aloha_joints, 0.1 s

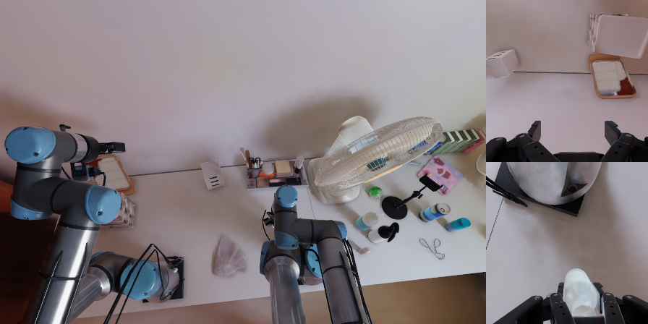R joints 81 -132 158 -116 -90 -29, 186 -202 57, 0 0 -100, -34 94 0, 43. L joints 72 -126 112 -104 -81 -17, 377 366 437, 49 0 -87, -2 100 -1, 88. Camera -83 -45 1099, 49 -3 -87, -10 -99 -2
[1.264, -2.202, 1.950, -1.812, -1.422, -0.288, 1.00, 1.412, -2.303, 2.763, -2.031, -1.575, -0.503, 0.49]

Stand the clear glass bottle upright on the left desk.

[1.264, -2.202, 1.950, -1.812, -1.422, -0.288, 1.00, 1.413, -2.302, 2.763, -2.032, -1.575, -0.502, 0.11]
